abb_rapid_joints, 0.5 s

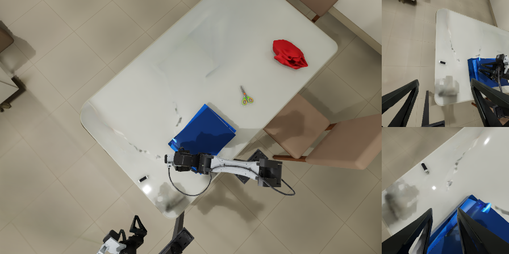R joints 38 97 65 -21 -8 -6, 336 -24 157, 40 47 -79, 73 -68 -4, 46. L joints 3 61 72 -61 16 -8, 276 279 319, 63 -24 -74, -1 -95 30, 97. Camera 313 -114 1086, 10 -10 -99, -70 -71 0
T_ROB_R: MoveAbsJ [37.8,97.5,65.5,-20.6,-7.6,-5.9], vmax, fine, tool0;
T_ROB_R: g_MoveTo 45.8;
T_ROB_L: MoveAbsJ [3.4,61.4,71.8,-60.9,15.6,-8.3], vmax, fine, tool0;
T_ROB_L: g_MoveTo 96.8;

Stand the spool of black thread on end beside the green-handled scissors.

T_ROB_R: MoveAbsJ [42.5,112.9,76.0,-10.9,-13.3,-11.0], vmax, fine, tool0;
T_ROB_R: g_MoveTo 45.5;
T_ROB_L: MoveAbsJ [11.9,75.4,95.9,-82.7,6.5,8.5], vmax, fine, tool0;
T_ROB_L: g_MoveTo 98.1;
